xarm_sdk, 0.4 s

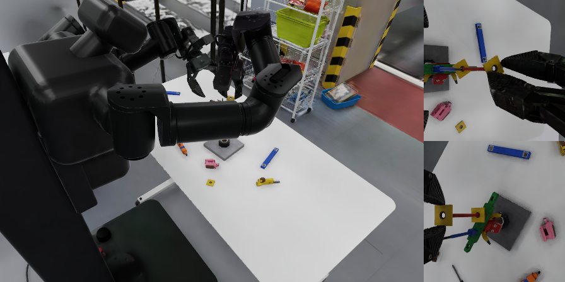R 463 1 272, 22 16 -96, -60 80 0, 27. L 454 78 232, 8 -70 -71, -99 -11 0, 94. Camera -163 -689 924, 45 57 -69, 79 -61 1
right.set_servo_cartesian([463.2, 0.9, 272.5, -179.8, 15.7, -143.0])
right.set_gripper_position(246)
left.set_servo_cartesian([454.2, 77.9, 231.6, 179.9, -45.0, -83.6])
left.set_gripper_position(850)

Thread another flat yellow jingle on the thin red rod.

right.set_servo_cartesian([462.0, 1.3, 267.6, -179.5, 16.2, -143.4])
right.set_gripper_position(2)
left.set_servo_cartesian([454.2, 77.7, 231.5, 179.8, -45.0, -83.6])
left.set_gripper_position(847)
